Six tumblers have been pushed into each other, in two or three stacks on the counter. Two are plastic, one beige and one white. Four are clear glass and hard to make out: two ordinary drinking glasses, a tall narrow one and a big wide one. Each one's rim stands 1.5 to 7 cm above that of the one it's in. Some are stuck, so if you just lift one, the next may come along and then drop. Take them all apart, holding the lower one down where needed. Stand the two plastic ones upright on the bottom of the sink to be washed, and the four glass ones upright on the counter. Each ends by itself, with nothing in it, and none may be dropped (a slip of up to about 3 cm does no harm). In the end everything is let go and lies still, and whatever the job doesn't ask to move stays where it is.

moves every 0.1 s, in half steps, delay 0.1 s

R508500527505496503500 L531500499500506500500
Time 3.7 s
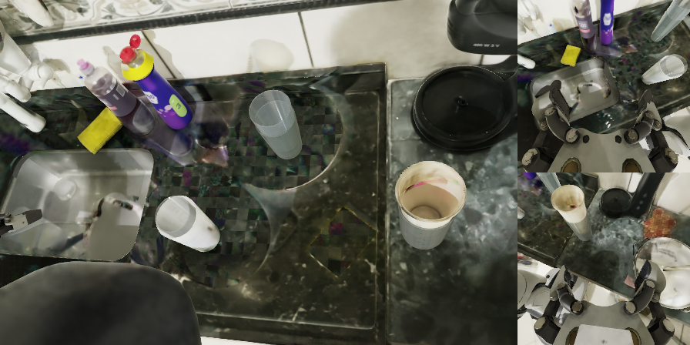C560 R560652272475558577596506527121e548652159 L341647325537557573589500455121e315663220

R516498552510494506500 L559502496499512502500
R516508585519488512500 L601504494499518502500
R513516606528482516500 L628504492499524502500
R473548587534478521500 L640508491497528505500e482454521
R436570561536476522500 L640508491498526507500e480440529
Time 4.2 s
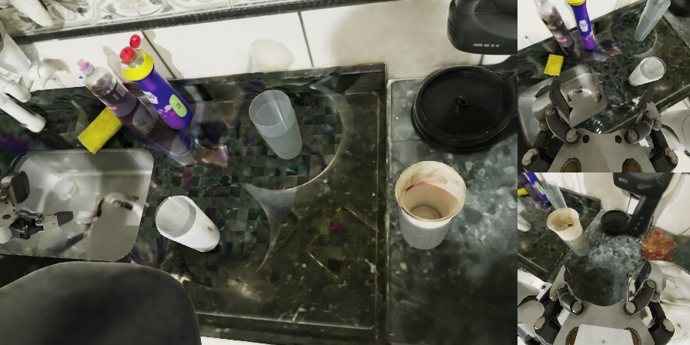C560 R563654290463541583593507537121e556654167 L363647324546558567582501443121e314659223

R410586530534476523500 L641512489496526507500
R402588511534478523500 L641510487495528505500
R401584505532478523500 L639510489497528505500
R403580507532480523500 L639510489498526507500
R428560509527486518500 L639512487496526507500
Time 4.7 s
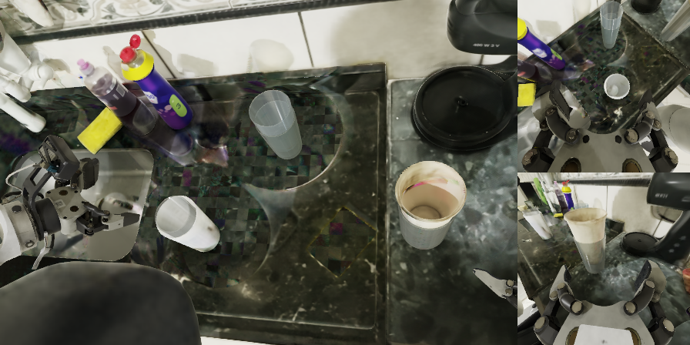C560 R541676297441507581581507558121e551671170 L399647322558560554567502426121e311639235

R450540508520490516500e484544520 L637512488496528507500
R477514506510496508500e512496507 L635514490498526507500
R492510502 L636514492498526507500
L637512490497526505500
Re522468499 L637508490497526505500
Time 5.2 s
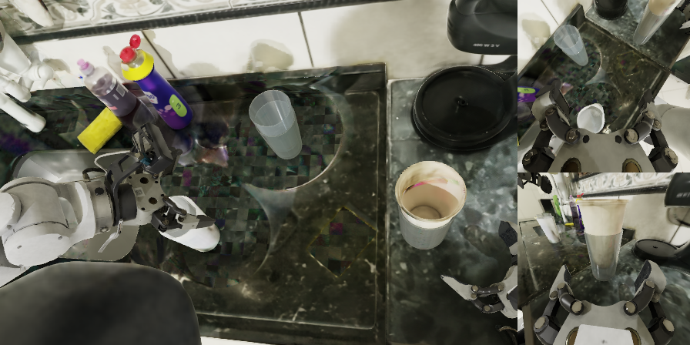C560 R532683298437493577577506564121e548679173 L436649320567564538547502412121e323610257

Re529460499 L637508490498526507500
R495506497 L640506491499526504500
L640506491499526502500
Re523466503 L640506491497526505500
Re530456503 L642504491497526505500
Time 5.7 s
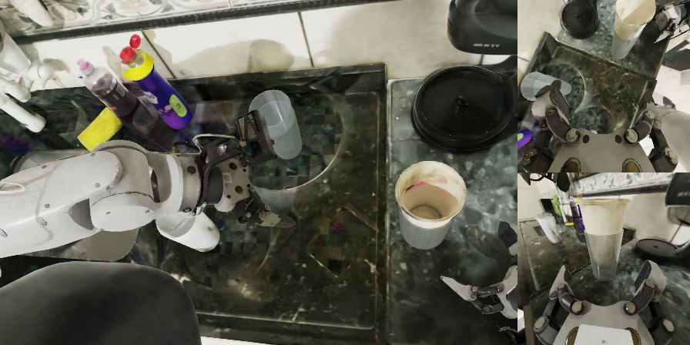C560 R532683298437493577577506563121e551675172 L471651317571567520526502403121e352596277

R496504499 L642504491497526503500
L638506492497526503500e642496526
L636506492499524502500e645502513
Re524462507 L603504500501516504500
Re527458508 L574504499499512502500
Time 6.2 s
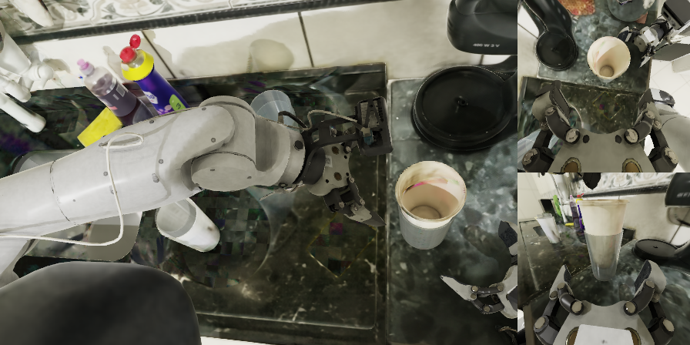C560 R532683298437493577577506564121e554671173 L504651314572569503504501400121e384595286

R498506499 L539500501
L515500501e517496494
Le504492493
hold
hold
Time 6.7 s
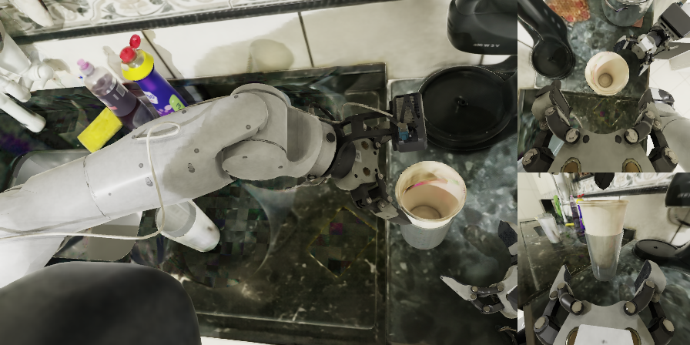C560 R532683298437493577577506564121e557666173 L513652314571570499499500400121e394597286

hold
hold
hold
hold
R481496523 L516514496
R462492546 L529528493
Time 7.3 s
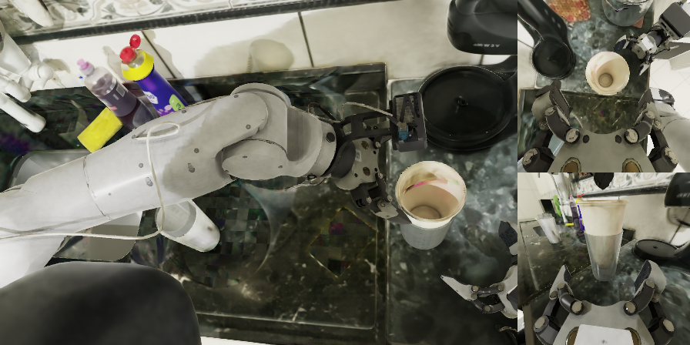C560 R532683299437493578577506563121e558665175 L514652314571570499499500400121e395598286

R437488562 L544546487
R429486571 L553552487
R436488559 L543546490e546520495
R449490545 L530536497e534514496
R471496523500496500460 L513518503500498500466
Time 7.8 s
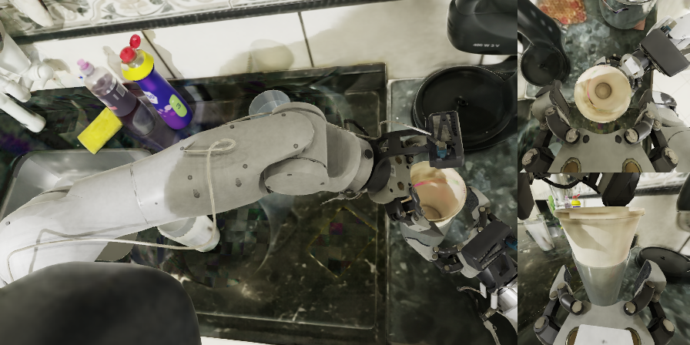C560 R520681315438493578578506563121e566663188 L524662311571570499498500400121e405602286

R487498505500496500460 L504508499500500500466
R498500500500500500470 L500502500500500500477
R500500500500500500481 L500502500500500500484
R498500500500500502481 L500492500500500500484
R498500500500500502481 L498482500500500500484
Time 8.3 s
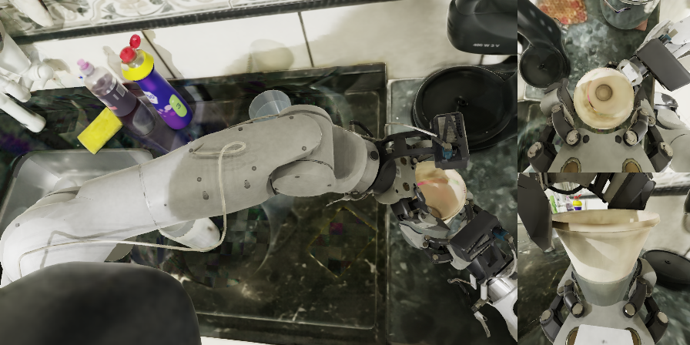C560 R517680316437493577577506564098e568661192 L525663312571570499499500400103e407603285

L498470500
L500462500
L502474500
L502488500
L502496500
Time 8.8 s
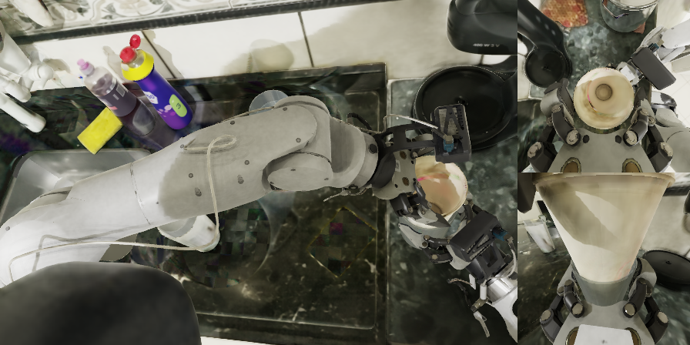C560 R517680316437493577577506564098e568661192 L525658312571570499499500400103e406601284

L502496500
hold
hold
hold
L500466500
L500434500
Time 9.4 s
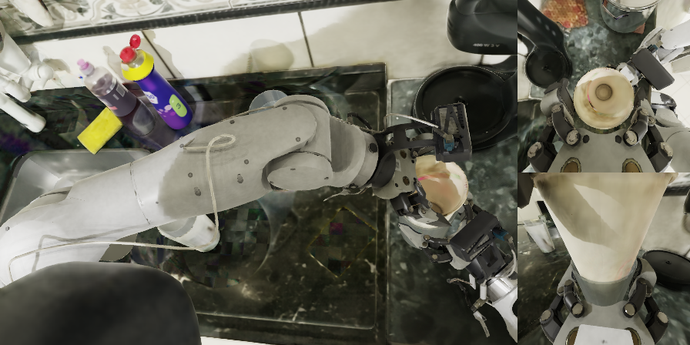C560 R517680317437492577577506564098e568661192 L525657312571570499499500400103e406600284

L502390501
L501366504
L488382509501496498490
L470414513501492498490e483458473
L428462527500486500490e438450480
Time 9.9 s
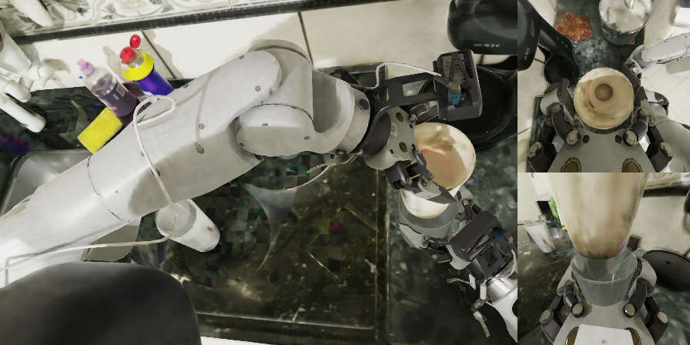C560 R517680317437492577577506564098e568661192 L523631312572570499500499400103e404594279

L395496544502480501490
L368514550500476502490
L360514550500474502490
R509476504500506500490 L356514551500474502490
R521452509500512500490 L357514549500474500490
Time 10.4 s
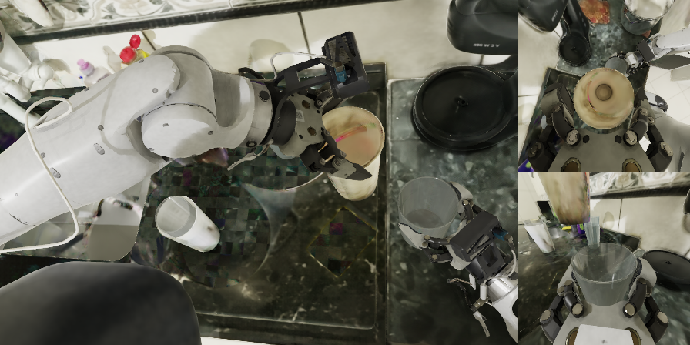C560 R517680317437493578577506563098e568662192 L494630323570570513519500402103e380585276

R556454528502530500490 L357514549500474500490
R586474543504548499490 L357514549500474500490
R607490550502560501490 L360514550500472500490
R612492555502564501490 L358514551500472500490
R598498548502556500490 L357514549500474500490e409534471
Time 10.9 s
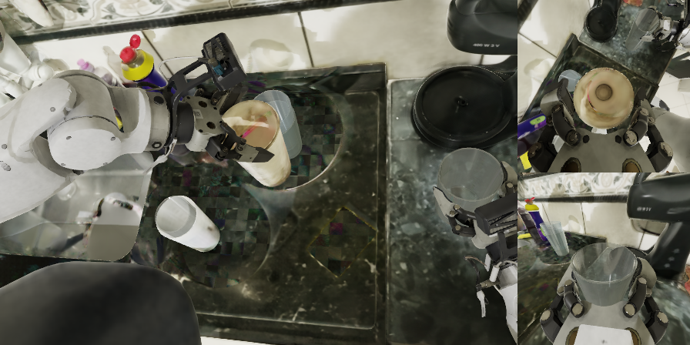C560 R538675326473494596596506527098e566665189 L458633336565570530541500409103e354586269

R580502542502546500490 L357514549500472500490e412542470
R543518527502526500490 L359514548500472498490
R511532512504508499490 L359514548500474498490
R499520504502502500524 L357518549500474500490
R501502504500500498524 L358520544500474500490
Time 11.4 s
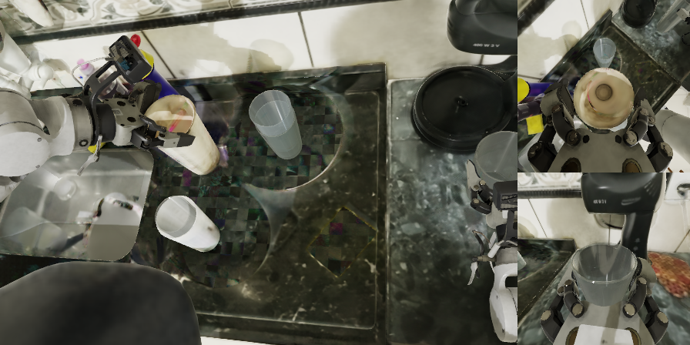C560 R552680333501493600600507499099e568666196 L422637348556570544562501421103e334595260

R500500502500500500519 L359530536500474498490
L359540530500474498490
L366560514498474500490
L371572502498476500490
L380586490498480499490e445604451
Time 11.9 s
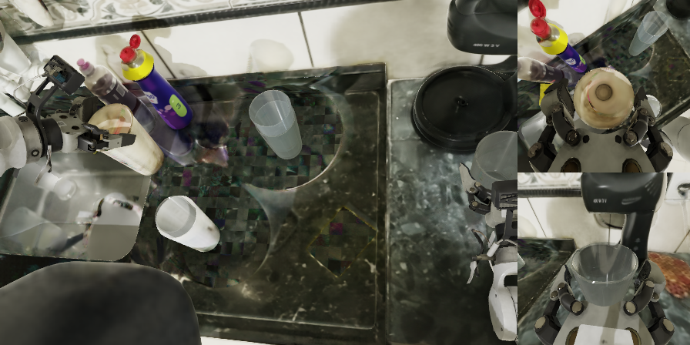C560 R552681333501493600600506499120e568666196 L386647356544570556578501437103e320610250

L387594482499480496490e452622448
L397600473499480496490
L400602470500482498490
L403602472499484496490
L403604472499482496490
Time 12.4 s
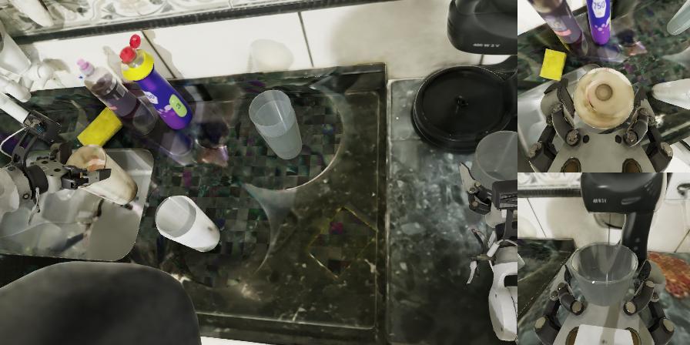C560 R552681333501493600600506499120e568666196 L356671351534570563587502451103e311640237

L423618477500484498490
L442632483498488499490
L470642487496494499490
L489642490
L500606492
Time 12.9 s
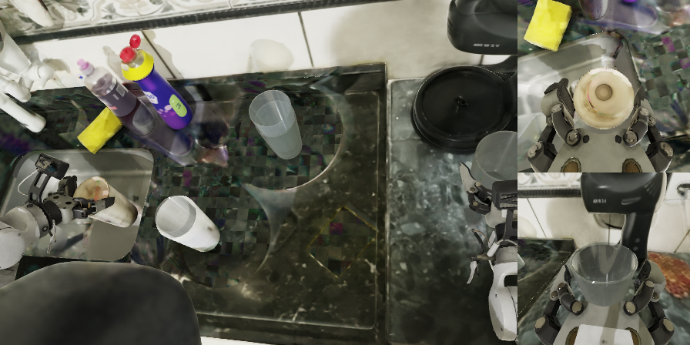C560 R552681333501493600600506499120e568666196 L341701348528569567592501460103e313658227

L500572492
L500530500500500500518
L501514498500500498518
L501504498500500500514
L500504498
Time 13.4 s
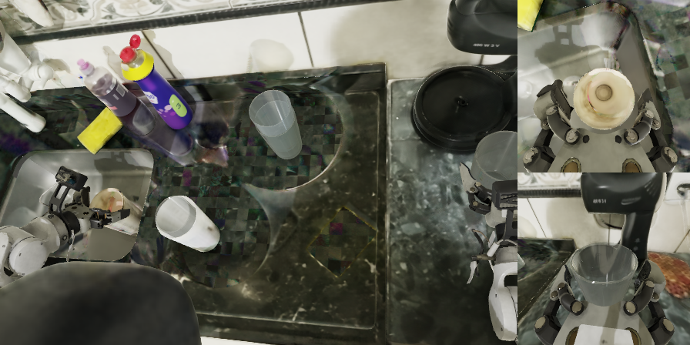C560 R552681333501493600600506499120e568666196 L341713347528570566592500460119e314660226

hold
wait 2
R499482471 L493476481
R497466443498498499500 L485452463
R485448430473492498500 L506428472502508500500
R483434428448488498500 L531420484502512500500
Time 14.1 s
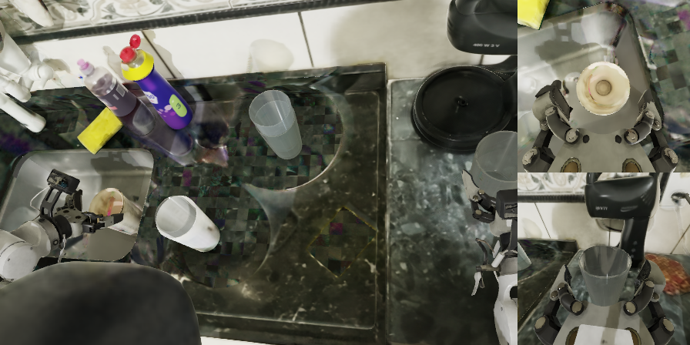C560 R552676326499497600600506501120e566665190 L340707342529571565591500459120e314659224

R473414441441482494500 L572430518502520500500
R469414456436478491500 L605446543502528500500
R425424489446464488500 L622452555500532502500
R382432516458452487500e564416620 L615456552499530504500
R421458521481470490500 L565476532499518506500
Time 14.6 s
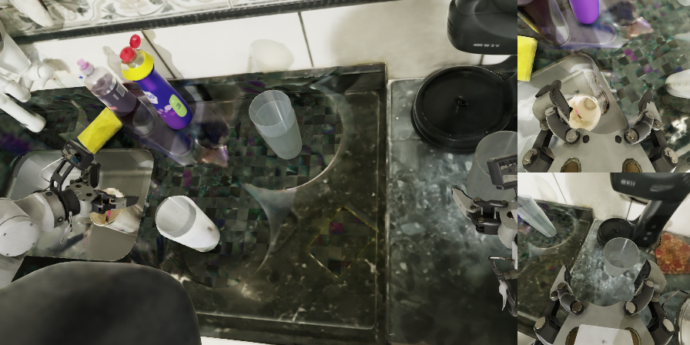C560 R540662317480547586598508519120e568657190 L364691350544568558580498441120e312641237

R418488534497472495500 L569482529498520507500
R384504546498460499500 L607474536496526501500
R356514553495452497500 L636456543501534504500
R356518553497454497500 L636460537501534504500
R361536556505458503500 L639456530500532502500
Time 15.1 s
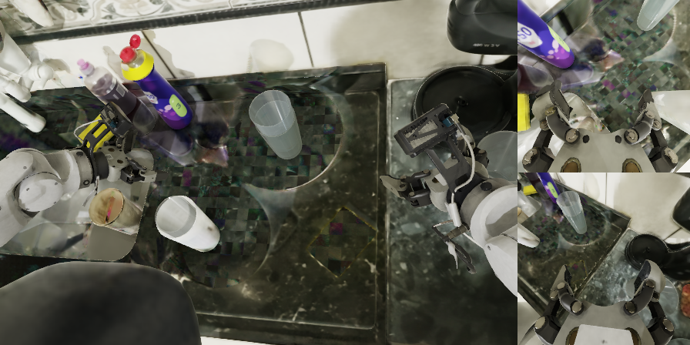C560 R512658329454551573586506550120e574641213 L391682359555570546565500424120e326610262

R366552559511464510500 L641454524500532500500
R383586559519474520500 L642454517500532500500
R392604557528480530500 L642456515500532502500
R407626549529484534500 L641454513500532502500
R411628550532488538500 L641454511502532500500e592508558
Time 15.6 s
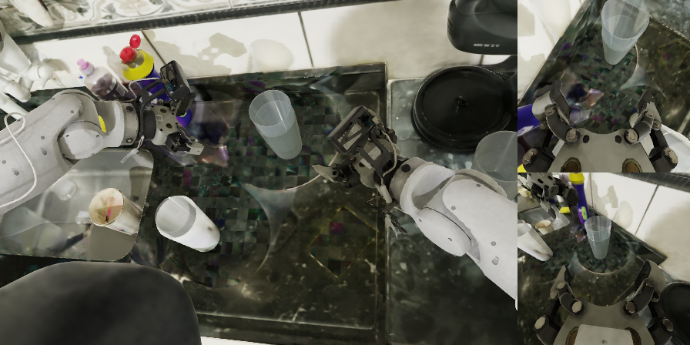C560 R482670346430522568570505571120e569636239 L427670363565570528540500408120e347603279

R427612538522492530500e440586601 L611464510502524500500e572516544
R440592525513492520500e444580573 L584474507500516498500
R466542512507496511500 L542488504500508500500
R486520501 L515496503
R496502499
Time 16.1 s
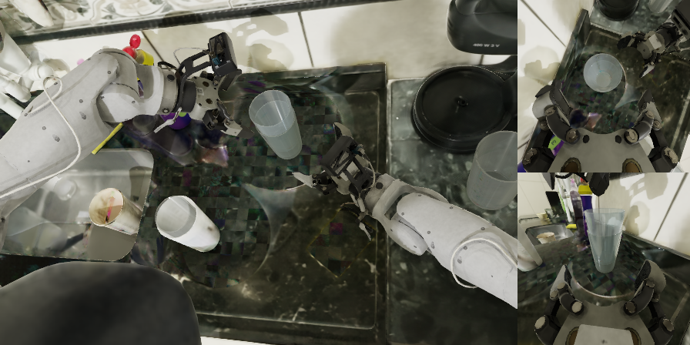C560 R470689354424497565565506576120e558651258 L448663365569570518525500403120e362604288

R496500499
R496500499
R496500499
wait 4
R476498520 L515512503
R454496542 L530526507
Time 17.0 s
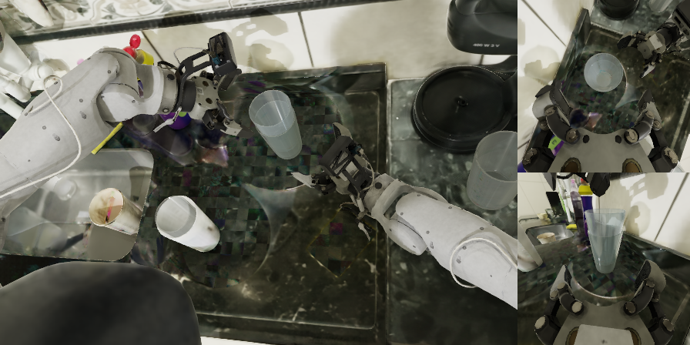C560 R469689355424497565565506576120e556651259 L448664365569570518525500403120e363605289

R432492561 L546542512
R422494570 L553548516
R430494558 L544542512
R441494545 L532532507
R469498524500498502460 L515516505500500500460
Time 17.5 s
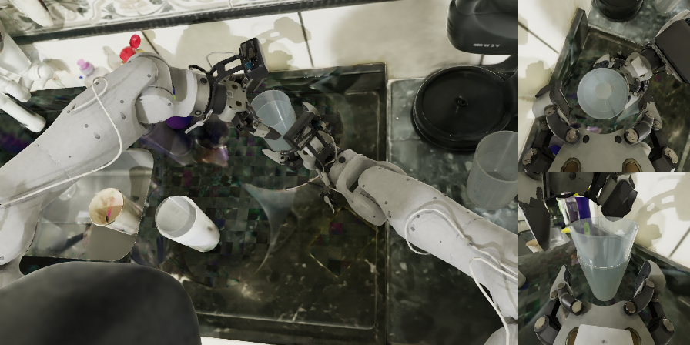C560 R454688369424497565565506576120e544654271 L459673368569570518525500403120e372610293

R489498507502498501460 L506504501500500500460e495514505
R502502501500500500465 L500498502500500498468e490510502
R502502500500500500483 L500498502500500498483
R500500500500500500483 L500488500500500500483
R500502500500500500483 L500478500500500500483
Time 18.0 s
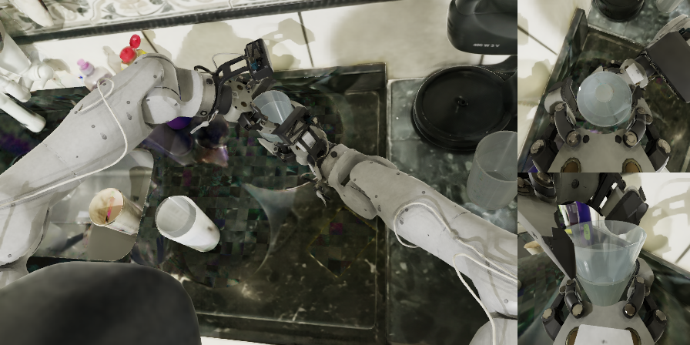C560 R451688371424496565564506576091e540654273 L460675368569571517524500403094e372612294

L500466502
R504502501 L503456503
L503468503
L502484501
L502492501
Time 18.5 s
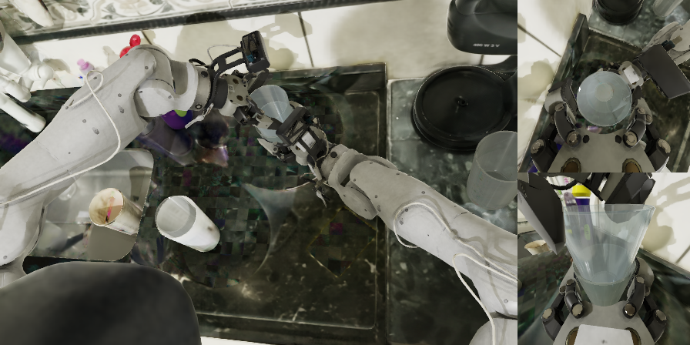C560 R451688371424496565564506576091e540655273 L460670368568571517524500403094e373610293

L502492501
L502492501
L502492501
L500494502
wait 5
L500468500
L500436500
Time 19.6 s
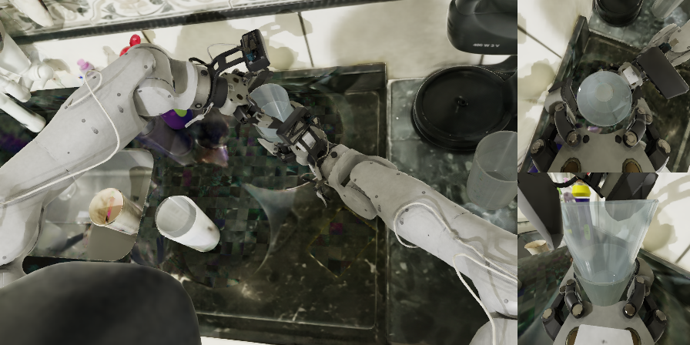C560 R451688371424496565564506576091e540655273 L460668368568571517524500403094e373609293

L502394501
L502376501
R498500500500500500530 L478398503503488497490
R498500500500500500530 L452434505503478497490e444472474
R498498500500500500524 L406478502500468500490e407478463
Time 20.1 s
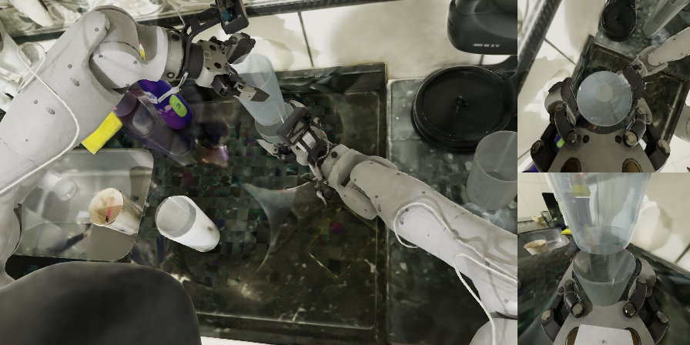C560 R451688371424496565565506576106e540655273 L456645369568570522530500405094e370602288

R498498500500500500506 L385498501500458500490
L388542498500460500490
L404576496500468500490
L433618494496478501490
L455638494496486501490
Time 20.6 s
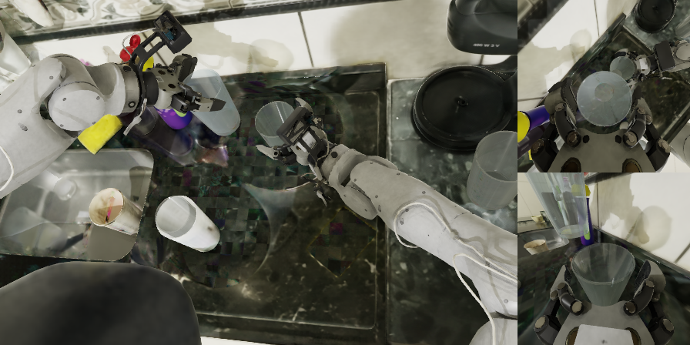C560 R451688371424496565565506576120e540655273 L431652371557569544560501420094e349600280

L480648493496494501490
L492646492
L498606492e497546523
L498574492e498534517
L503532497498500500525
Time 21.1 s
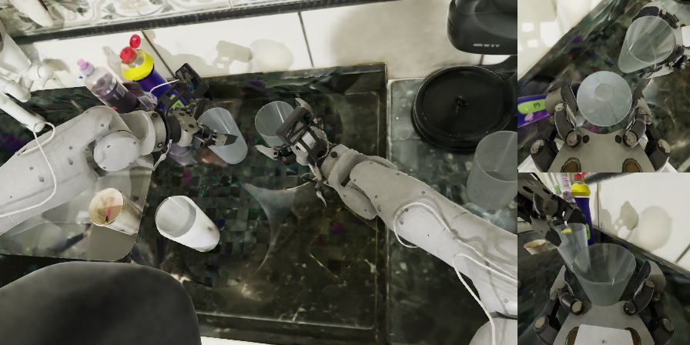C560 R451688371424496565565506576120e540655273 L427682370555570545563500423094e345610283

L501514498498500500525
L500508498498500500520
L499508496
L499508496
L501508496
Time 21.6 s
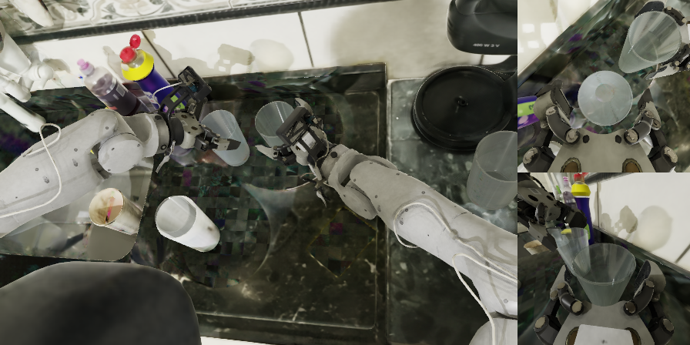C560 R451688371424496565565506576120e540655273 L427684371555570546564500423118e345611283

L499508496
L500506498
L500504498
hold
hold
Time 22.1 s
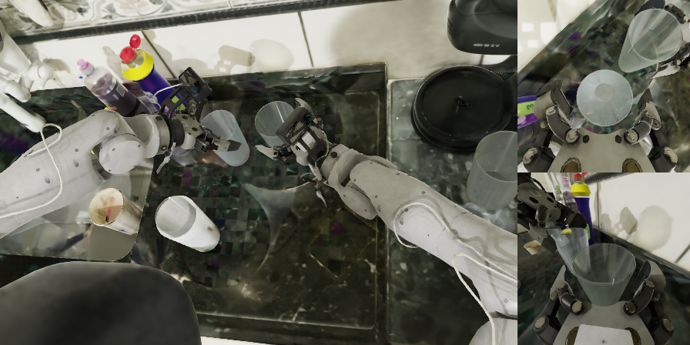C560 R451688371424496565565506576120e541654272 L427685371555570545564500423118e344611283

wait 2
R522496480 L485478489
R544494461 L472454476
R559496437500498498500 L455428451500498502500
R558496418 L445420425497498505500
R523496398500490500500 L449432399494496508493
R487498386500484500500 L455448383492494510493
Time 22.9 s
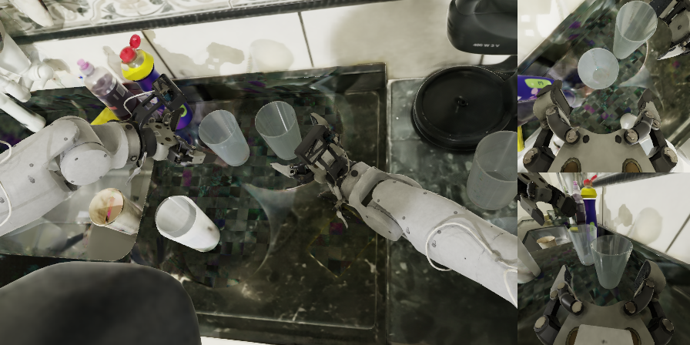C560 R459686356422496563562506578120e552651264 L417673357552574543564500424117e334607271

R459500380498482500500 L463458373490496511491
R446500377498480500500 L464458375490494511495
R427502384498478500500e509514487 L462460377493494512493
R415502393498478500500e495520503 L465460379493496512495e451556432
R403498406499478502500 L474468408494498508494e464552453
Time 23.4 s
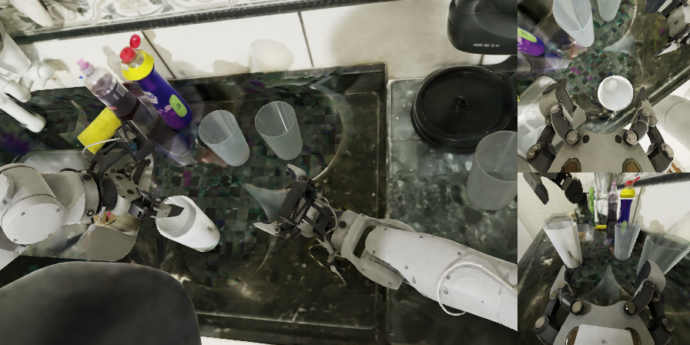C560 R448686330413497550550505587120e559651257 L406665328540583538569500427107e320610252

R393498415499478502500 L485472438499498502500
R412500435500482500500 L493484469
R434500450500486500500 L500490492
R467500475500494500500 L500494502
R487500489 L500496502
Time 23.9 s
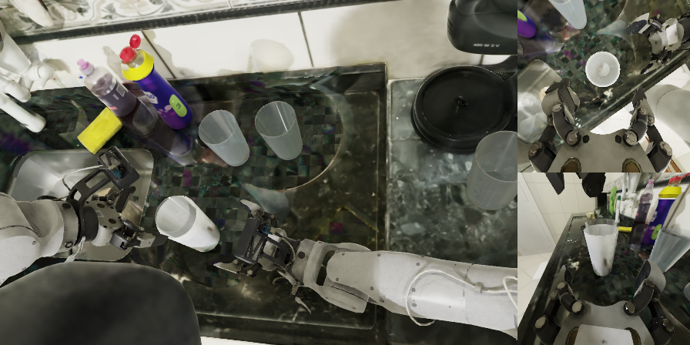C560 R426685312407497536535506593120e551654264 L402661313536586536570500429101e315618245

L500496502
L500496502
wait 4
R470498511 L512530514
R440498525 L523560529
R413494533 L523576525
R400494536 L522572522
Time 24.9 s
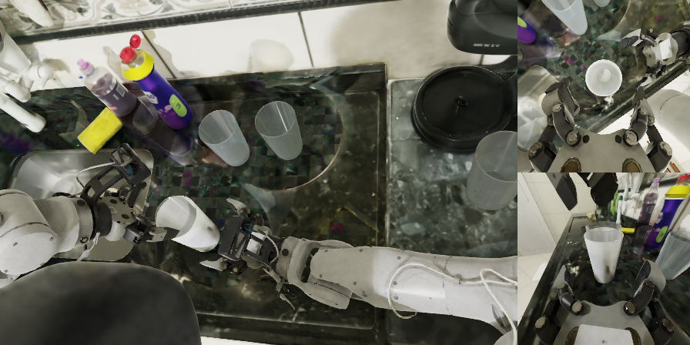C560 R417685314407497536535506593120e545656269 L406667318537585537570501429101e316615247

R410492530 L511544510
R429494521 L500520500
R464498511500500502460 L498506499498500500460
R486498503500500502460 L500506498498502500460
R498500500500500500466 L500504498498502500471
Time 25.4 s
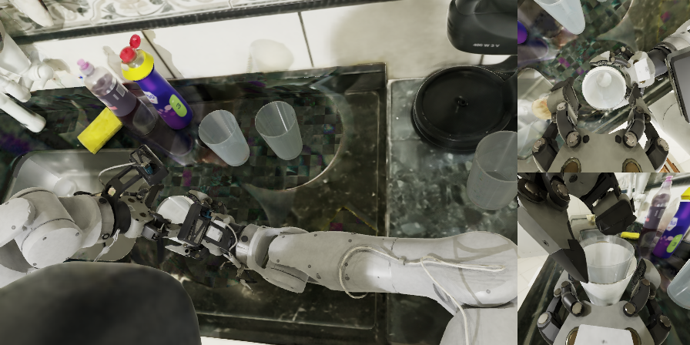C560 R401684320406496535535506594100e530658277 L408674320537586536570501429080e319612251

R500500502500500500483 L500504498499500502487
R500500500500500500483 L500494498499500502487
R500500500500500500483 L500484498500500500487
L500472500
L502460501
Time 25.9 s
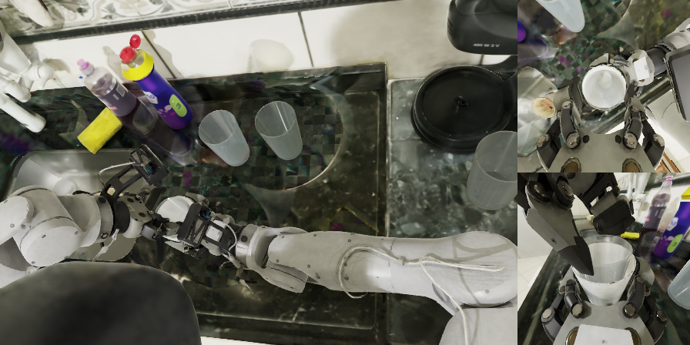C560 R401684320406496535535506594092e530659277 L407673320535587535570500429072e319612252

L503470503
L503486503
L502494501
L502494501
L502494501
L502494501
L502494501
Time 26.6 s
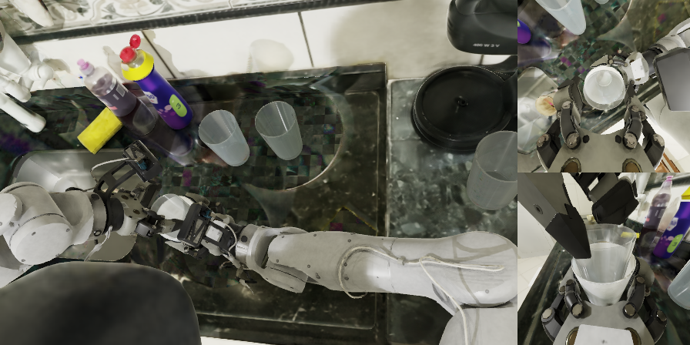C560 R401684320406496535535506594092e530659277 L407669319536586536570500429072e319611251

L502496501
hold
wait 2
L500466500
L500434500
L501390506
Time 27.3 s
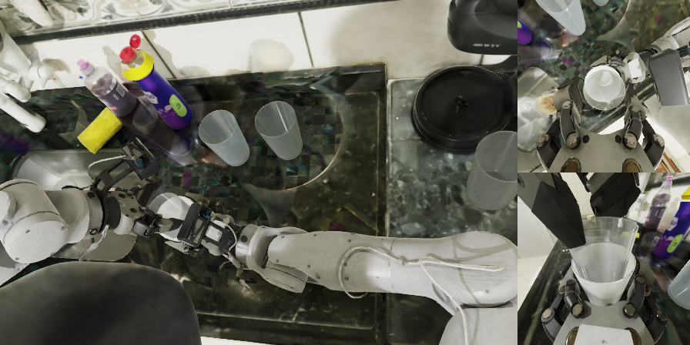C560 R401684320406496535535506594092e530659277 L407667319536587535570500428072e319611251

L499364504
L500356508
L500364508
R500500500500500500529 L488406534502494500490
R500500500500500500529 L476444561502488500490
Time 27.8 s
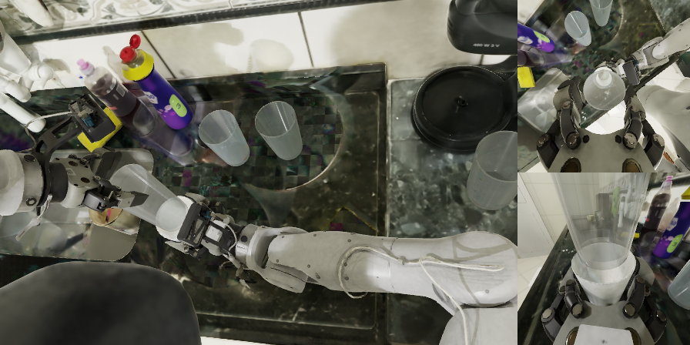C560 R401684320406496535535506594095e530659277 L407633321536586536570500429072e325600249

R500500500500500500523 L459494594498480500490
R500500500500500500506 L450526617498474500490
R530500489 L449572613496474501490e523494536
R558498478 L454600600497478503490e517506537
R583500470 L459626578497482503490
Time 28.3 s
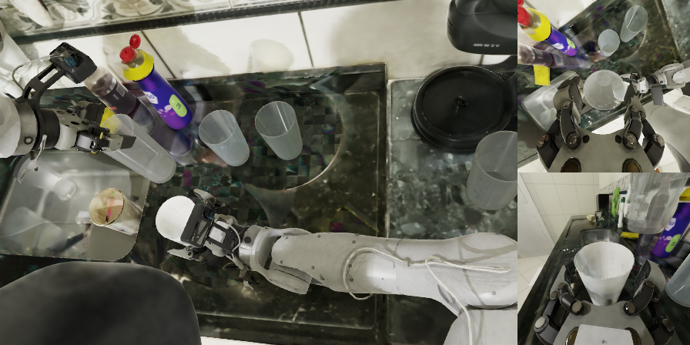C560 R404684319406496535535506594120e534658275 L397636346530585543581501442072e330596256

R592498465 L469638561496486501490
R585500469 L480644529494492501490
R574500474 L488644509
R542500486 L495606497
R516500496 L494574493
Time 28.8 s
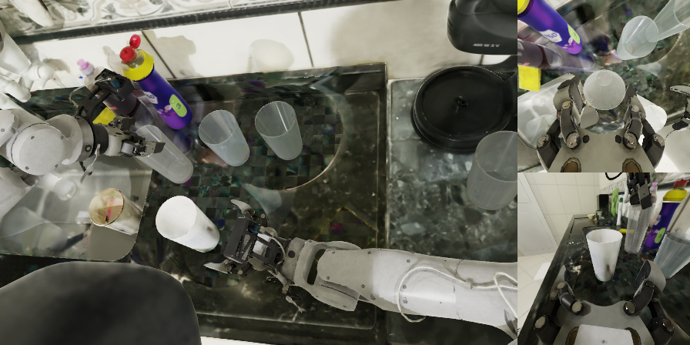C560 R423683312406496535535506594120e550654266 L392668357526586544586501449072e330603264

L497534497500500500529
R499500496 L497516497498500500529
L498506499498500500522
L498506499498500500505
L497508497
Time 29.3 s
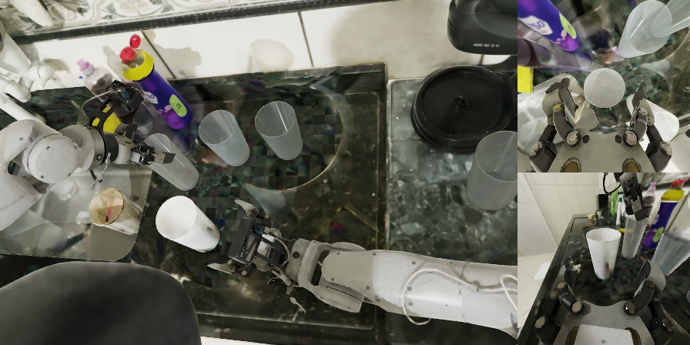C560 R424683311406496535535506593120e551654265 L392673357526586544586501449100e330605265

L497508497
L497506497
L498504499
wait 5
L493474489
L487446479
